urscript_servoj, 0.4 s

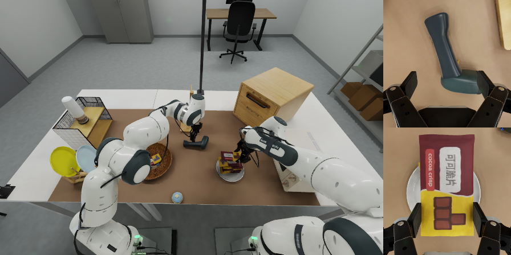R joints 6 -22 2 -148 28 126 -94, 398 -247 134, 0 38 -93, 100 -5 -2, 66. L joints -29 29 -10 -85 5 113 -107, 569 0 105, -2 2 -100, 93 -36 -3, 87. Camera -81 17 964, 65 1 -76, 1 -100 -1
servoj([0.0995, -0.3867, 0.0361, -2.5819, 0.4874, 2.1992, -1.6369]) # right
rq_move(62) # right
servoj([-0.5038, 0.5036, -0.1799, -1.4893, 0.0878, 1.9677, -1.8653]) # left
rq_move(1) # left

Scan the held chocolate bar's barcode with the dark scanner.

servoj([0.1729, -0.3978, -0.1095, -2.5897, 0.8465, 2.1446, -1.8836]) # right
rq_move(178) # right
servoj([-0.5075, 0.4979, -0.1731, -1.5066, 0.0864, 1.9859, -1.9859]) # left
